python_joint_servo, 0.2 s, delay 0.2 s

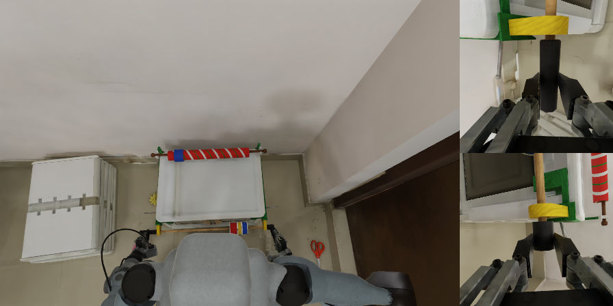R joints -101 12 -27 114 -30 -25 59, 196 -246 274, 86 36 -35, 38 1 93, 25. L joints 146 -68 -56 -131 55 -5 9, 170 347 272, 70 -5 -71, -71 -3 -70, 20. Camera 65 -25 1568, 37 -1 -93, 0 -100 2
right.servo_j([-1.760, 0.204, -0.473, 1.997, -0.523, -0.430, 1.022])
right.gripper.move(0.025)
left.servo_j([2.547, -1.193, -0.979, -2.291, 0.960, -0.091, 0.153])
left.gripper.move(0.020)

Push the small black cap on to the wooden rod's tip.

right.servo_j([-1.760, 0.197, -0.471, 1.992, -0.515, -0.431, 1.027])
right.gripper.move(0.000)
left.servo_j([2.546, -1.190, -0.978, -2.293, 0.956, -0.095, 0.157])
left.gripper.move(0.000)
